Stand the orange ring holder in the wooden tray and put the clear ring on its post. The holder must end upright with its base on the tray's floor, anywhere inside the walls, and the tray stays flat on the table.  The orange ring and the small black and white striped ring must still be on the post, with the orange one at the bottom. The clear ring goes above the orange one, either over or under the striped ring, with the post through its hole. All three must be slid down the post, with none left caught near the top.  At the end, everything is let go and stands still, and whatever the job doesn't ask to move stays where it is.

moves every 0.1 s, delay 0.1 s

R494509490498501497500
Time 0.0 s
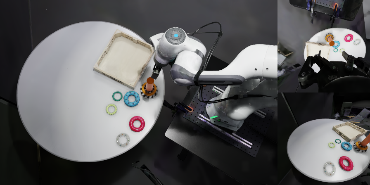C573 R518776364488599506466502406088e633682316

R488519480497502494500
R484523475496503492500
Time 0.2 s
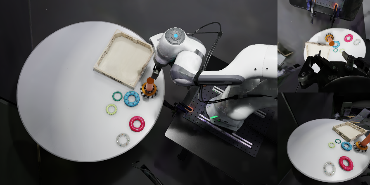C573 R518778362490599505466502406088e632681317

R479527469495503491500
R475527468494504490500
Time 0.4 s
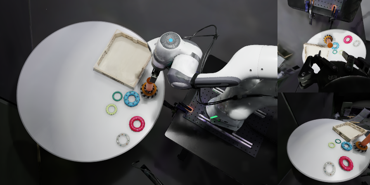C573 R516782358494600504466502406088e628680318

R473528467493505489500
R478520475494504491500
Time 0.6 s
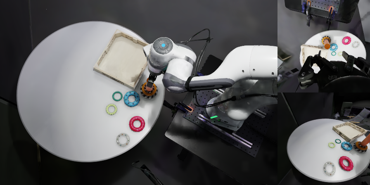C573 R513787353498600502465501406088e622679320

R478520475494504491500
R479521473494505490500
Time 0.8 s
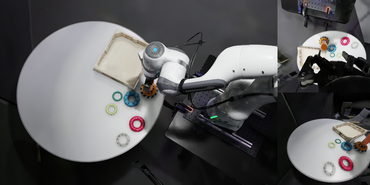C573 R509791349503600499463500407088e614678323

R477524468494505489500
R481518473495504491500
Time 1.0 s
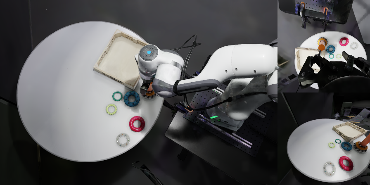C573 R508794346506600497462500407088e610678324

R480520472494504490500
R480521471494505490500
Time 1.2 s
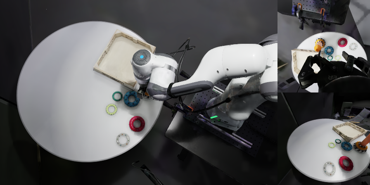C573 R505798342510599495461499408088e604678326

R478524467493505489500
R481518474494504491500
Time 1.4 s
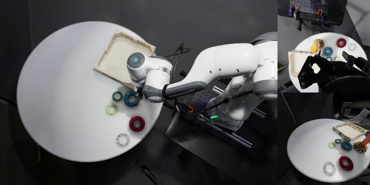C573 R502802337515599492460499409088e597679328

R480520472494504490500
R479521471494505489500
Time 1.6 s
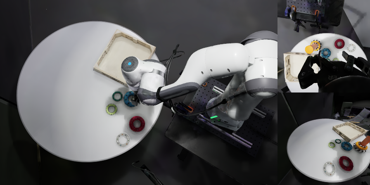C573 R501805335518598490459498409088e592680329

R477524467494505488500
R481518473495504490500
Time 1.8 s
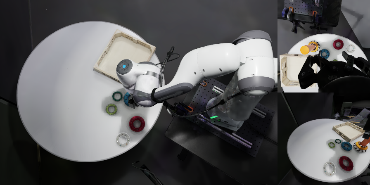C573 R498809330523596487457498410088e585683331

R480520472494504490500
R479521470494505489500
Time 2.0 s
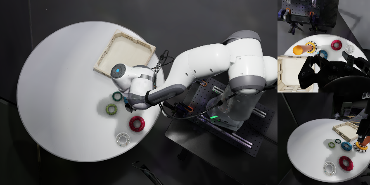C573 R496812327526595486457498410088e580684331

R477523466494505488500
R480518473495505490500
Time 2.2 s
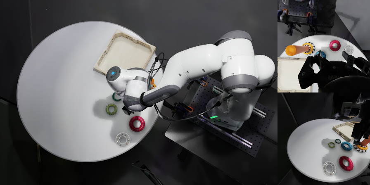C573 R493816322531593482455498411088e573688333

R479520471495505490500
R479521470494505489500
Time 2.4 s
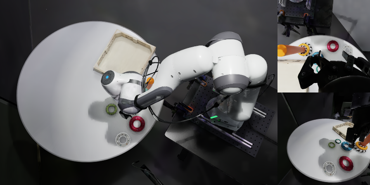C573 R491820318534592480454498411088e568691334

R477523467493505488500
R480518473495504491500
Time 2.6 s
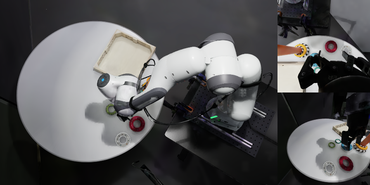C573 R489822315537590478453498412088e563694334

R479520472495504490500
R479521470495505489500
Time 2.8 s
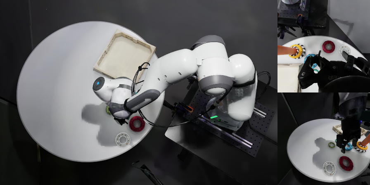C573 R486827311541588475451498413088e557700335

R477523466494505488500
R480518472495504490500
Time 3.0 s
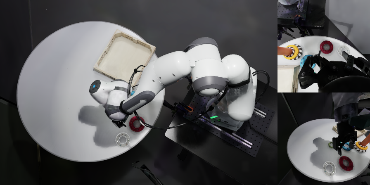C573 R483831306545585473450498413088e552705335

R479520472495504490500
R478521470494505489500
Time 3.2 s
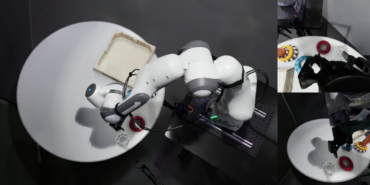C573 R482833304547584471450498414088e549709335

R477521469494505489500
R479518473495505490500
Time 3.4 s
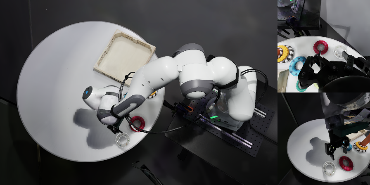C573 R480837300550581468448498415088e545714334

R481516476496504491500
R483513479496504492500
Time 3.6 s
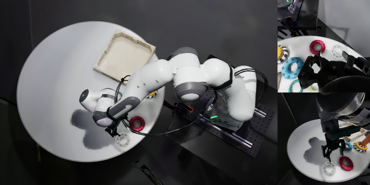C573 R477841296553578466447499415088e540721334

R484509481496504492500
R486507483497503493500
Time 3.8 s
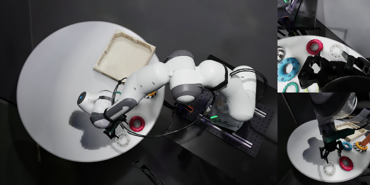C573 R476843294554576465446499416088e538725334

R488505485497503494500
R489503487498503495500
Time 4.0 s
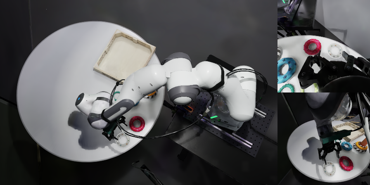C573 R474844292555575463446499416088e537728333

R491502488498503495500
R492501489498503495500
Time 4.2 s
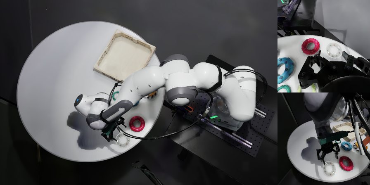C573 R473846291556574462445499416088e535732333

R492501489498503495500
R493501489498502495500
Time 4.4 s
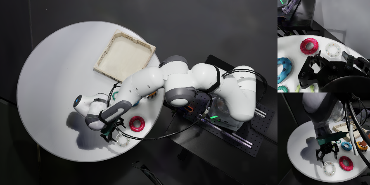C573 R472846290557573462445499417088e535733333

R495499491499502496500
R496498493499502497500
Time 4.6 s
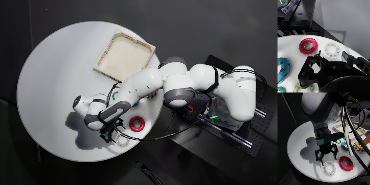C573 R472847289557572461445499417088e534735332

R497496495499502497500
R498494496499502497500
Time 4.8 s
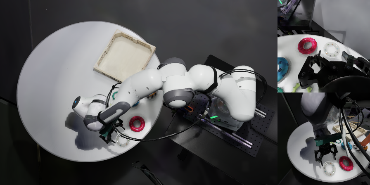C573 R471848289558572461445499417088e534736332

R498494496499502497500
R499494496499502497500
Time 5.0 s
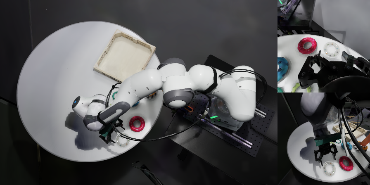C573 R471847289558572461445499417088e534737332

R499496497
R499498498
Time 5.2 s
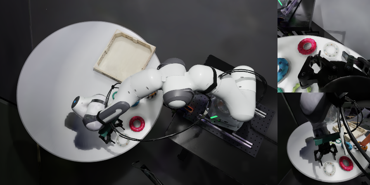C573 R471846288558571460444500417088e534737332

hold
hold
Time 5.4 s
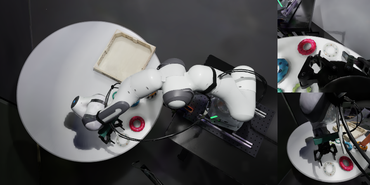C573 R471846288559570460444500417088e533738332

hold
hold
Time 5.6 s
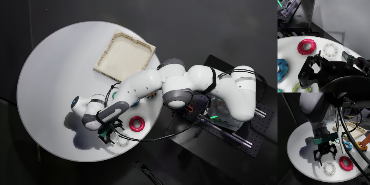C573 R471846288559570460443500418088e533738332

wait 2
R504508497
R506515494
R507518493
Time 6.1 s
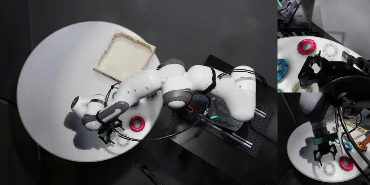C573 R472847287559570460444500417088e533739332

R509519492
R508517491
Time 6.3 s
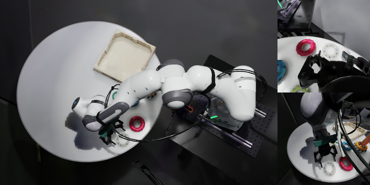C573 R473849286560569459444501417088e533740332

R507514492
R505511494501501503500
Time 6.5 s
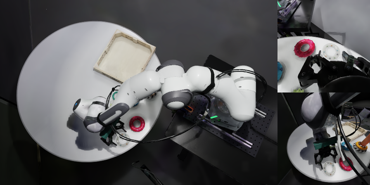C573 R474851285561568459444501417088e533740331

R506508495501501503500
R507507495502500503500
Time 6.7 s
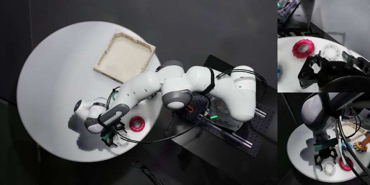C573 R475852284560568459444500417088e533740331

R508506495502500503500
R509505495502500503500
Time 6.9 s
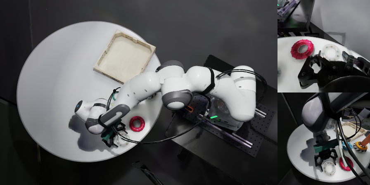C573 R476853283561568459444500417088e533740331

R507503496502500503500
R506501499502500503500
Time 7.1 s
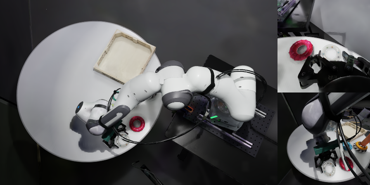C573 R477854282561568459444500417088e533740331

R504500501502501503500
R503499502502501503500
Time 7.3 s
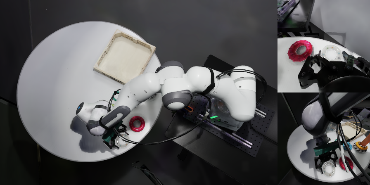C573 R477854282561568459444500417088e533740331

R503498502502501503500
R502498502502500503500
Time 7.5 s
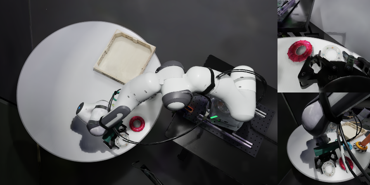C573 R477854282560569459443500418088e533740331

R504498503
R507500503
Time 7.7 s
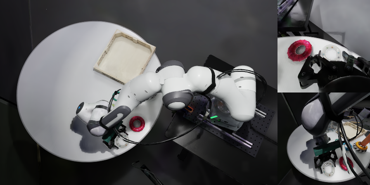C573 R476853282558570459443499418088e533738331

R508503503
R506504502
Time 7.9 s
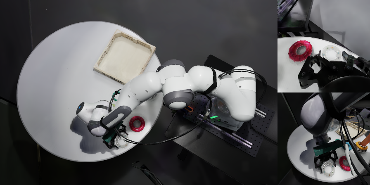C573 R477853282558571460443500418088e534737331

R503504501
R501503500
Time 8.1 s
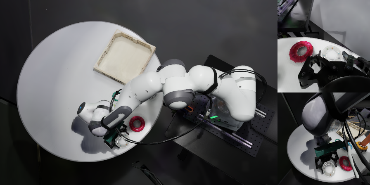C573 R478854283559570460443501418088e534736331

R499501500
R498501499
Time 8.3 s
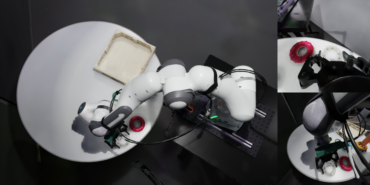C573 R478854283559570460443501418088e534736331

R498500499
R498500499
R498500499
R498500499
R498500499
R498501500
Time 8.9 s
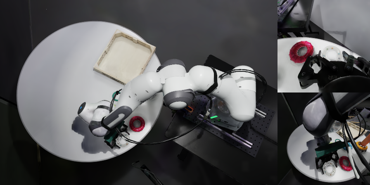C573 R478854282559570460443501418088e534736331

hold
hold
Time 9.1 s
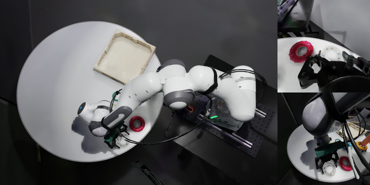C573 R478854282559571460444500417088e534736330

hold
hold
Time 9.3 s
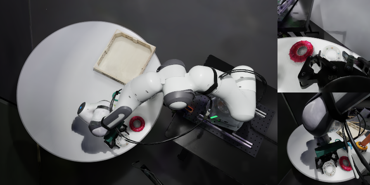C573 R478854283559571460444500417088e534736330

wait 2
R500501499500500500482
R500501499500500500482
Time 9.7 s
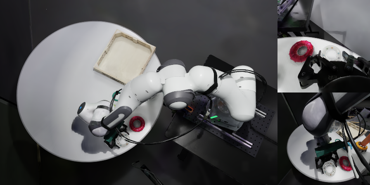C573 R478854283559571460444500417085e534736330

R500501499500500500484
R500501500500500500485
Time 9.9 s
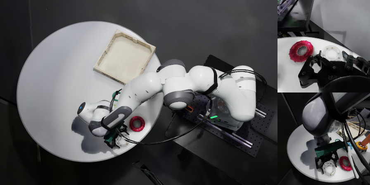C573 R477854283559571460444500417085e534736330

R500501500500500500484
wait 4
R501484502
R502466504
R508448515500505500490
R515432526500509499490
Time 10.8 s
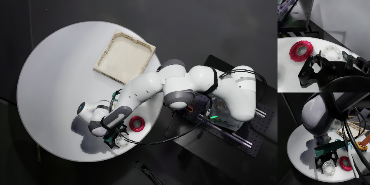C573 R476849283557571459442499418085e535733331

R526427542500513498490
R529443537501510498490
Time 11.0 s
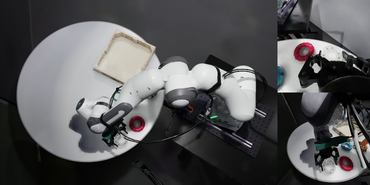C573 R475842286555571456439498421085e537727334

R536449541502512497490
R541452542502513497490
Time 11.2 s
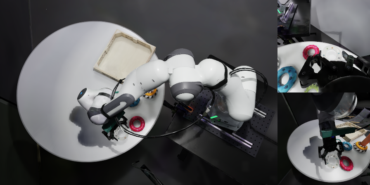C573 R477835293552571452434498425085e541720337

R544450547502515498490
R544446552502517499490
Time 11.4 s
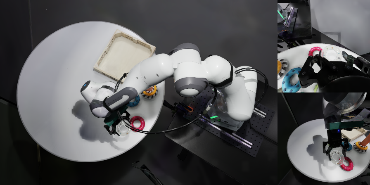C573 R481829299550570449429499429085e546713340

R545444554502517500490
R545443553502517500490
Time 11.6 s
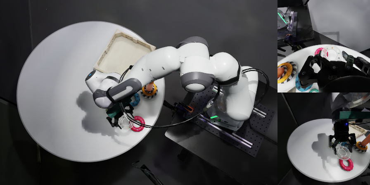C573 R484822308546570444423500436085e552706342

R547444551501517500490
R548447550501517500490
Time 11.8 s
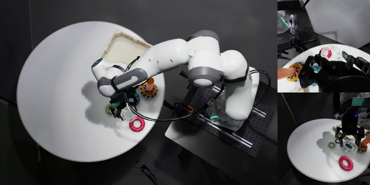C573 R488815317540570441418499443085e559700344

R549450550501517499490
R547460546501516499490
